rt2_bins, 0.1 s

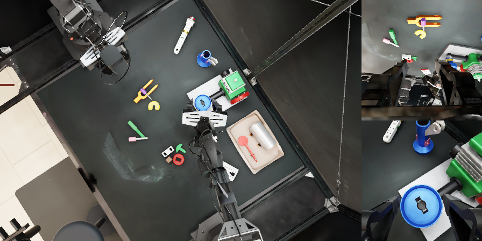R 215 14 84, 35 50 -79, 80 -60 -3, 67. L 40 242 206, 8 -58 -81, 99 17 -3, 44. Camera 92 -31 1059, 2 3 -100, 84 -55 0

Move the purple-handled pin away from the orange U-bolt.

0 125 124 135 128 129 127 0 127 121 119 139 130 128 130
